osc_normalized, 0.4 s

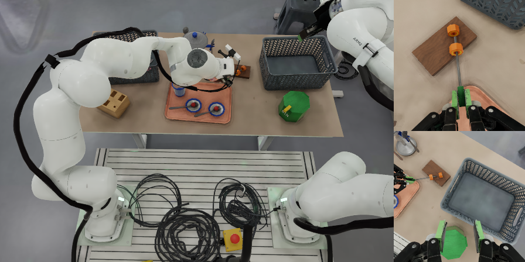R 517 -368 345, 39 22 -90, 50 -87 0, 40. L 532 -105 57, 37 -38 -85, -72 -69 0, 10. Camera -226 25 1047, 45 0 -89, 1 -100 1

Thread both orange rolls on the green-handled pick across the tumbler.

[0.000, 0.000, 0.000, 0.000, 0.000, 0.000, 0.01, 0.056, -0.054, -0.020, 0.002, 0.014, 0.009, 1.00]
